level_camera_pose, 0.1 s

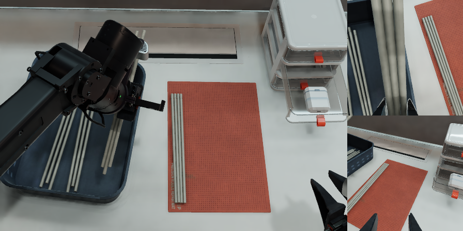R 260 641 248, -41 33 85, 90 1 44, 28. L -59 689 409, 15 90 40, 96 -4 -27, 18. Camera 861, 4 87 49, 100 -5 0
R565660312459533585590501544028 L485672352515590540596496473018

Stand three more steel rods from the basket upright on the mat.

L494666351529580552593491463000
